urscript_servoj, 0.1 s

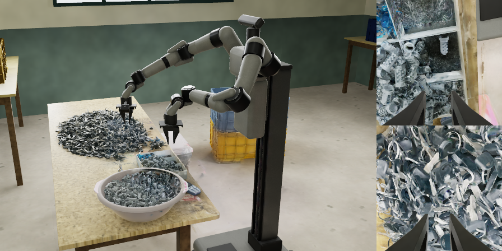R joints -53 49 -58 -64 1 15 -64, 502 -367 114, 3 11 -99, 96 -28 0, 20. L joints -44 31 -70 -117 -38 63 -83, 385 17 136, 1 -1 -100, -98 19 -1, 23. Camera 919 1699 856, -32 -88 -34, -94 34 0
servoj([-0.9290, 0.8521, -1.0152, -1.1224, 0.0228, 0.2703, -1.1099]) # right
rq_move(200) # right
servoj([-0.7726, 0.5329, -1.2199, -2.0416, -0.6696, 1.1011, -1.4410]) # left
rq_move(190) # left

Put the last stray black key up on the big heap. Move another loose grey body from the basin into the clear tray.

servoj([-0.9628, 0.8136, -1.1234, -1.2903, 0.0739, 0.5128, -1.0193]) # right
rq_move(195) # right
servoj([-0.8127, 0.7077, -1.1456, -2.0697, -0.5628, 0.9647, -1.3889]) # left
rq_move(188) # left
